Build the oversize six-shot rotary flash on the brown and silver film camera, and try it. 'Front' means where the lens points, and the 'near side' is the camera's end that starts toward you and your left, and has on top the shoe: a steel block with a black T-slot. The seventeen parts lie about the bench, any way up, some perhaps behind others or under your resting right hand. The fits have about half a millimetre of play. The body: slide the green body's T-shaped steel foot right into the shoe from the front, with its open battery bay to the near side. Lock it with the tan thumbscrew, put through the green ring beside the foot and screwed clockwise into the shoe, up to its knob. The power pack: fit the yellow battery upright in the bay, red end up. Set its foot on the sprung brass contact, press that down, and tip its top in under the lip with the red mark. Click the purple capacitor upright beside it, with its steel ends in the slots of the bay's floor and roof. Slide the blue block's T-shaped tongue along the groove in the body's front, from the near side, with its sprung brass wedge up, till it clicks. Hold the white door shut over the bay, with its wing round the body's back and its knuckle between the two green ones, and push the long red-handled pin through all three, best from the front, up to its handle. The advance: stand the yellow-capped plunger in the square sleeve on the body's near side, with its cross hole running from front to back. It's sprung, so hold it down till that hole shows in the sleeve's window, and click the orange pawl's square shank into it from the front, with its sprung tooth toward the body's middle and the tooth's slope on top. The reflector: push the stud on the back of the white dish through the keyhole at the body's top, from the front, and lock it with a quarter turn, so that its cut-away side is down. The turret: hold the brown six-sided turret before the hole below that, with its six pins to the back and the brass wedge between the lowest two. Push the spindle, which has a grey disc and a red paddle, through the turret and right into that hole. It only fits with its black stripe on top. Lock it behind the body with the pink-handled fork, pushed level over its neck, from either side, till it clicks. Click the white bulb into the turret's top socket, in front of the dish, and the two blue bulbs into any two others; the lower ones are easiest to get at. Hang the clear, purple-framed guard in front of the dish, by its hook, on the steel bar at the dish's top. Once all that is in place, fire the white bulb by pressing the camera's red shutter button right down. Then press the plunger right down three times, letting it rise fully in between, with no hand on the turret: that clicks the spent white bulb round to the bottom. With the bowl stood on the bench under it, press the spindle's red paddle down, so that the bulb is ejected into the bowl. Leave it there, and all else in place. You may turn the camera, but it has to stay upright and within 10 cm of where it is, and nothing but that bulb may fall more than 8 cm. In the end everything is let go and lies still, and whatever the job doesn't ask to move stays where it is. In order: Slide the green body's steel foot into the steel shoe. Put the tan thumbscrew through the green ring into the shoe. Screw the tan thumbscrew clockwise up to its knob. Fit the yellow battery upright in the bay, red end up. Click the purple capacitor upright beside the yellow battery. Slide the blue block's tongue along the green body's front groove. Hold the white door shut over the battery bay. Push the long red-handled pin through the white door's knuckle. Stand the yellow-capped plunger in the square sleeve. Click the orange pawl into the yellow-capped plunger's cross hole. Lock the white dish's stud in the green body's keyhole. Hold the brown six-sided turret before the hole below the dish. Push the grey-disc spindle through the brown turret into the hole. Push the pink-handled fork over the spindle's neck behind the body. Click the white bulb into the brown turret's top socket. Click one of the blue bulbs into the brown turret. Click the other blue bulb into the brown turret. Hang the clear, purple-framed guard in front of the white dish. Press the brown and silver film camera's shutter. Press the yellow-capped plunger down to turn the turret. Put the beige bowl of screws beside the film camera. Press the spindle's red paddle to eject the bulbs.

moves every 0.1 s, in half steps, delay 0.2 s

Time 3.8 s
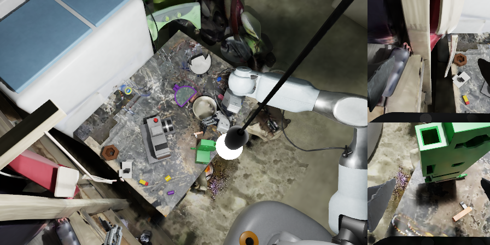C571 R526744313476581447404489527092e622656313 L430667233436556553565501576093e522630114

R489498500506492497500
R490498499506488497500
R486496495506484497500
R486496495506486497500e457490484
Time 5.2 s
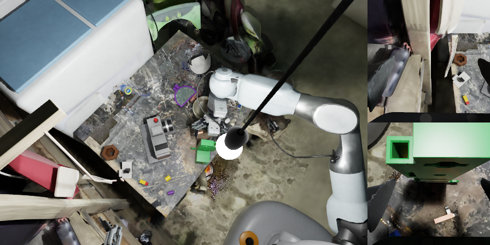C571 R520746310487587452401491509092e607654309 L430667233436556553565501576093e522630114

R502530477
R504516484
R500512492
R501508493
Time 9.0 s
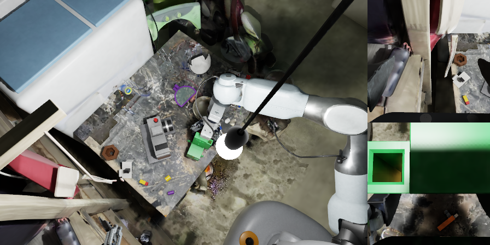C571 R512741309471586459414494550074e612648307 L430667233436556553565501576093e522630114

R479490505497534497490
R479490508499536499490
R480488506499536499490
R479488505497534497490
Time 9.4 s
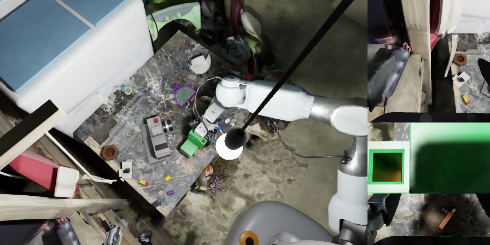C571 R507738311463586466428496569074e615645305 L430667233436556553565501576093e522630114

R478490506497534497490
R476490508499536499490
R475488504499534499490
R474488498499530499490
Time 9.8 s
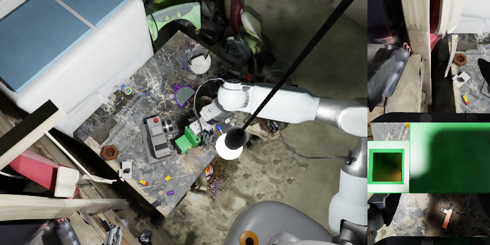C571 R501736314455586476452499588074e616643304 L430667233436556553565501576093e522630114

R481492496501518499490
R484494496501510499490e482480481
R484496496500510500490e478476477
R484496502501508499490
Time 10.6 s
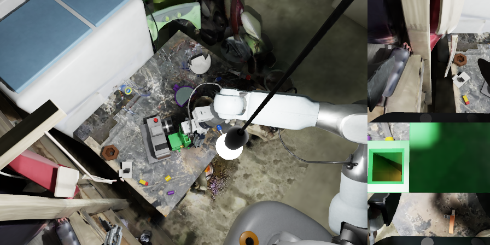C571 R495733313452586485470500595074e612637299 L430667233436556553565501576093e522630114

R495500506
R502502507
R500498506
R499498504
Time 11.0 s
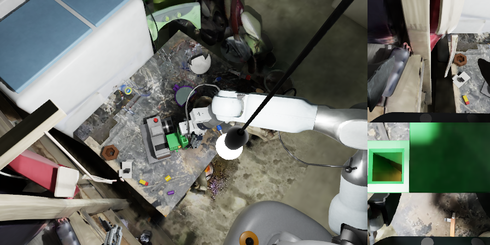C571 R493733313452587486472500596074e610635296 L430667233436556553565501576093e522630114

R499498504
R499498504
R499498504
R499498504
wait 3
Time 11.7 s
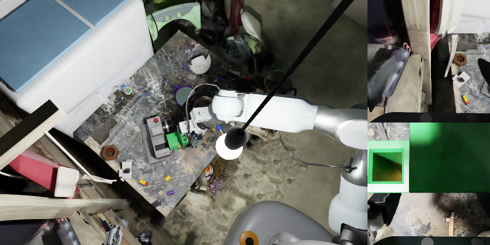C571 R493733313452586486472500596074e609635295 L430667233436556553565501576093e522630114

hold
R494500497
R487500496
R489502495
R489504495e472490480
R487506493e468488476
R489506498
R496502502
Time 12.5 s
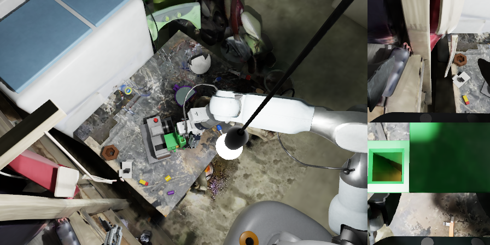C571 R490733312451586486472500596074e606634294 L430667233436556553565501576093e522630114

R499504501
R500504500
R500504500
R501504499
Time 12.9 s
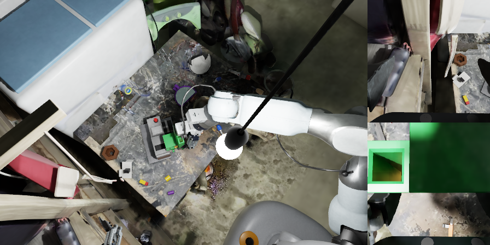C571 R489733312451586486472500596074e604633292 L430667233436556553565501576093e522630114

R501506499
R501504499
R501504499
R501504499
R501504499
R501504499
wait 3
R499502499
R494502500499500501490
R492502500497498503490
R490500499497498506490
R494498500e498496496
Re496494493
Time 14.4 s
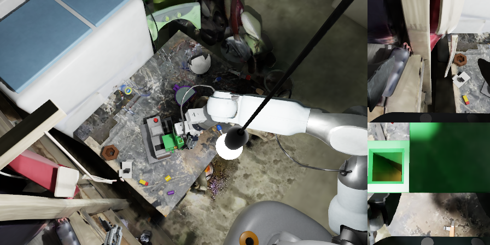C571 R488734312450585484471501596074e604634293 L430667233436556553565501576093e522630114

hold
hold
hold
R493500499
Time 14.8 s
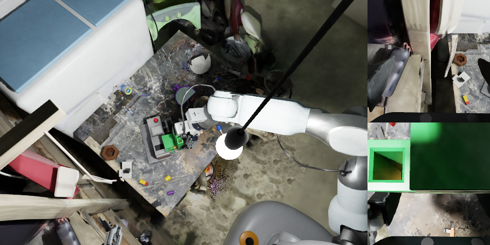C571 R488734312450585484471501596074e603634292 L430667233436556553565501576093e522630114

R486500498500500503490
R484500496
R486500498
R486500498
R486500498
R490500499e490496490
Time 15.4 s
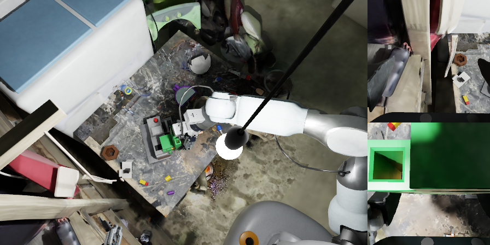C571 R485734311448584484471500596074e602634292 L430667233436556553565501576093e522630114

Re494496492
hold
R503500503
R503500503
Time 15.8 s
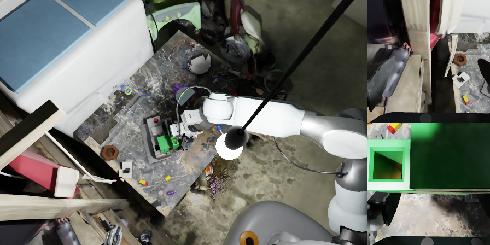C571 R483734310448584484471500596074e600634291 L430667233436556553565501576093e522630114

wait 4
R501500501501500501519
R501500501501500501519
R501500501500500500517
R504510498500500497508
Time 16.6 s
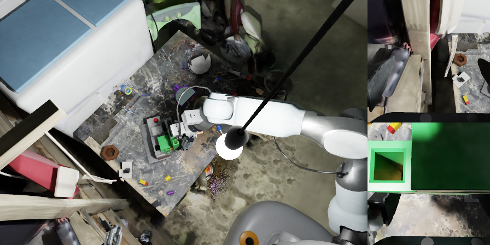C571 R483732311447583485471499596085e600634291 L430667233436556553565501576093e522630114

R504510498
R504510498
R506512497
R506512497
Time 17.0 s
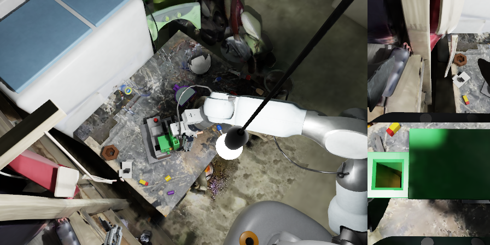C571 R483732311447584485471499596092e600633291 L430667233436556553565501576093e522630114

R506510497
R506510497
R506510497
R506510497
R506510497
R503510497
R503508497
R501506499
R501504499
R501504499
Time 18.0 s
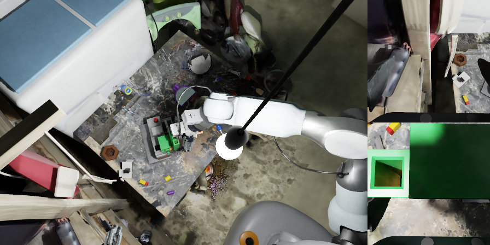C571 R483733311448584485471499596092e600633291 L430667233436556553565501576093e522630114

R501504499
R501504499
R501504499
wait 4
R514478505
R530454509
R533438515
R532440513
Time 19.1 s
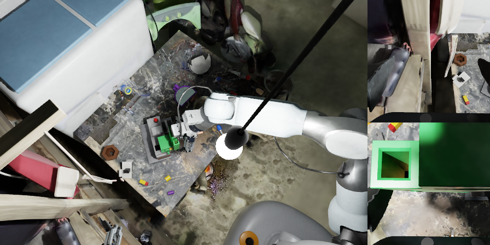C571 R486730311449584485471500596092e603632290 L430667233436556553565501576093e522630114

R537478502497498509500
R541510494495496517500
R536552488491496522460
R521566484489498523460
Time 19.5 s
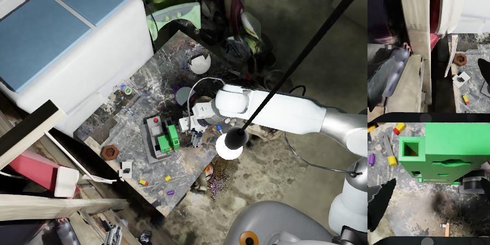C571 R493724312443581483470499595092e612631292 L430667233436556553565501576093e522630114

R515564484491498519460
R505566491491502519460
R493566502491506524460
R496562502489506520460
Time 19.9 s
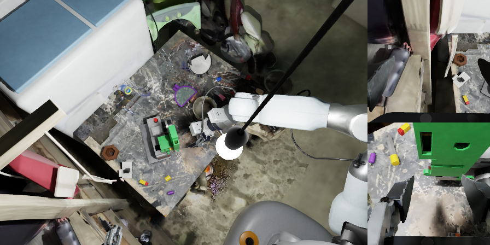C571 R495736311431569479469498595043e620638301 L430667233436556553565501576093e522630114

R493552504491506516471e507556539
R485540510495506514486e502550532
R485534510496506513500
R485526510498504511500
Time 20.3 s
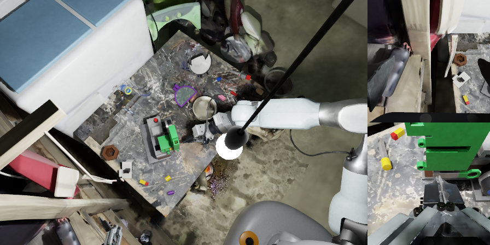C571 R493747312422559479474500596000e622647308 L430667233436556553565501576093e522630114

R490512507497502506500
R490508507499502504500
R485502508500504506500
R486508506499504504500
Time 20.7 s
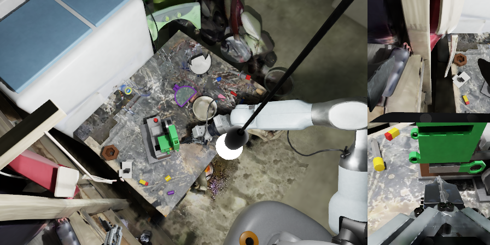C571 R491751313419555479475501597000e620653311 L430667233436556553565501576093e522630114

R486506506499502504500
R486506506499502504500
R485506508500502506500
R487504505
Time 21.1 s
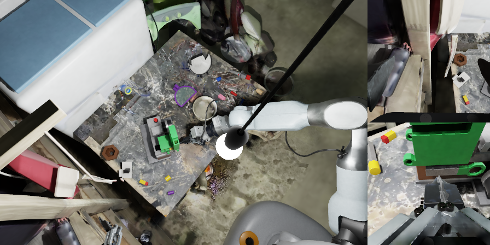C571 R489753313417552480477501597000e618655312 L430667233436556553565501576093e522630114

R492500506
R495496506
R496496504
R497496503
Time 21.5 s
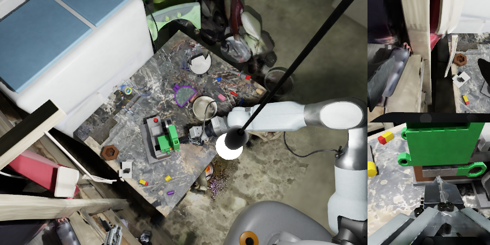C571 R488754314417551480477501597000e617656312 L430667233436556553565501576093e522630114

R497496503
R497494503
R497494503
R497496503
R497496503
R497494503
R497494503
R497496503
R497496503
R489494500
R477494498
R472494498500502503500
R469492495
R470492494
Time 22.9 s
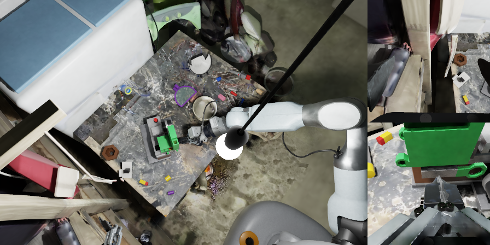C571 R485755313417552481478501598000e615656312 L430667233436556553565501576093e522630114

R473492497
R482492499
R483494501
R483496501
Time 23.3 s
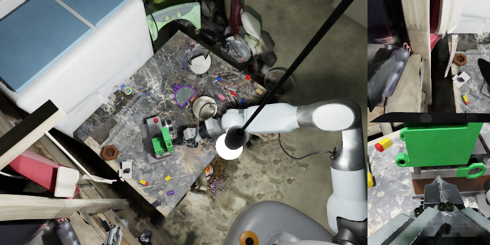C571 R481754311416551481478501598000e611657312 L430667233436556553565501576093e522630114

R482494499
R486494500
R489494500
R489492500
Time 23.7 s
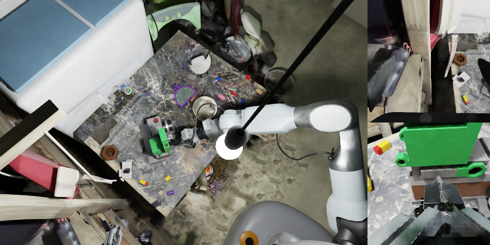C571 R479755311416551481478501598000e609657311 L430667233436556553565501576093e522630114

R487490499
R486490498
R486488498
R487486496
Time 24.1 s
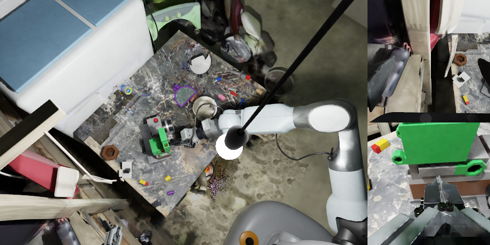C571 R478756312417552481479501598000e609658311 L430667233436556553565501576093e522630114

R489482500
R489482500
R489482500
R489482500
R489482500
R489484500
R490484499
R490484499
R490484499
R490484499
R490484499
R490484499
R490484499
R490484499
R490484499
R514484508502502504500
R537482519502504504500
R558484529503508503540
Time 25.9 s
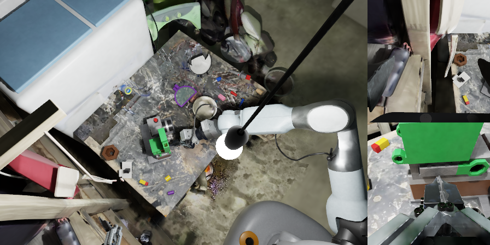C571 R479756311416552481479500598000e611657311 L430667233436556553565501576093e522630114

R572502534506512497540
R566504529506512497539
R565502528504512498521e568498503
R569504532506514500508e574502503
